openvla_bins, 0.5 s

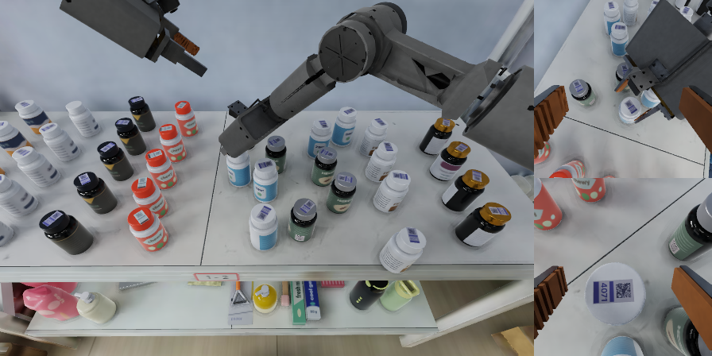R -60 -74 515, -49 20 85, 64 -58 51, 63. L -112 -185 386, 68 29 67, 31 71 -63, 66. Base. Head 0 49. Camera 453, 0 -66 -75

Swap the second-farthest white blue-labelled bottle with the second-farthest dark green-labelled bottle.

127 117 116 129 128 128 226 128 128 128 128 128 128 247 129 127 127 128 128
